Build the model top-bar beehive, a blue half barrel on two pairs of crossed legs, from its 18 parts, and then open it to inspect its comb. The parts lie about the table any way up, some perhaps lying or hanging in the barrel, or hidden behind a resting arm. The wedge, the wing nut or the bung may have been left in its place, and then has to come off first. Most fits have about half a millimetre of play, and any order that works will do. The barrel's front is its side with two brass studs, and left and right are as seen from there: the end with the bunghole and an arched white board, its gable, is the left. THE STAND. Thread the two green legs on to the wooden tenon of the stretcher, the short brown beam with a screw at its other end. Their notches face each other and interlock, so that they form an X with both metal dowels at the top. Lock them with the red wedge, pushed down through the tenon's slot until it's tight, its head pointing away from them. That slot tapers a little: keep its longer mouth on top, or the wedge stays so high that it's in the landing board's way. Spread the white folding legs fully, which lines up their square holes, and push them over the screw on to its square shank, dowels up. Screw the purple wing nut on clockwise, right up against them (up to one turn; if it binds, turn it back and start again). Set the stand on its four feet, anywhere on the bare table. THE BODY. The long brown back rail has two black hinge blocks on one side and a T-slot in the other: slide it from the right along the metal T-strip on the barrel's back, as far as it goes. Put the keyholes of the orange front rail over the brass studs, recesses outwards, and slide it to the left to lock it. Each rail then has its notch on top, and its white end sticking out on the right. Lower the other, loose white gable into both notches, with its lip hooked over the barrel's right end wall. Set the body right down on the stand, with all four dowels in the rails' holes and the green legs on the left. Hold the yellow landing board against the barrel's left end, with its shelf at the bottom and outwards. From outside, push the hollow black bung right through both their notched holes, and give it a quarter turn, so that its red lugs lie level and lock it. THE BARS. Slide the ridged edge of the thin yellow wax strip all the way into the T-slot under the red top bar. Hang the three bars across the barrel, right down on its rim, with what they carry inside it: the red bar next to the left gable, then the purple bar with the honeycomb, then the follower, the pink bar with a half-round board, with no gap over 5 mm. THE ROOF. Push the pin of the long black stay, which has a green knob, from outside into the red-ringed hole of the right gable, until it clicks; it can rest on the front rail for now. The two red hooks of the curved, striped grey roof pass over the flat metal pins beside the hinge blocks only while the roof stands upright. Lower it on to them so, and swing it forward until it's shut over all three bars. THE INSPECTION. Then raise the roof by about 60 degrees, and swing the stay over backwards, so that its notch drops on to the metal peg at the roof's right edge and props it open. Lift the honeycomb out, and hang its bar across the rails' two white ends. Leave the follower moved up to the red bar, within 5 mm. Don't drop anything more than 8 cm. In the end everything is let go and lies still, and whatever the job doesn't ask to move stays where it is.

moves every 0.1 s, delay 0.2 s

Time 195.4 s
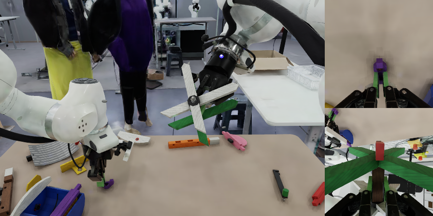C526 R521573391449566444582518446021e576525316 L449639398500600501497501400009e411514304

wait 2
L500500500501500499514
L500500499501500499512
L500500499500500500512
hold
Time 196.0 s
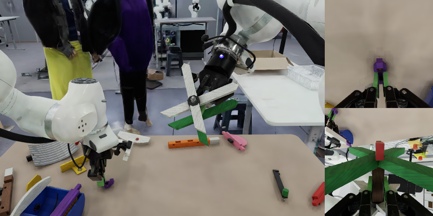C526 R521573391449566444582518446021e576525316 L449639399501600502497502400018e411514303

hold
hold
hold
hold
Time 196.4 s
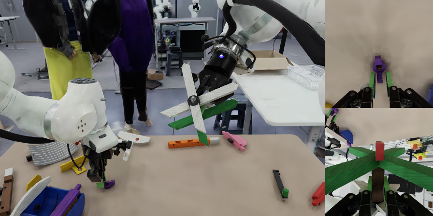C526 R521573391449566444582518446021e576525316 L449639398501600502497502400022e411514303

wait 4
L500501500
L500493500
L500485500
L499479499
L499481498499500501500
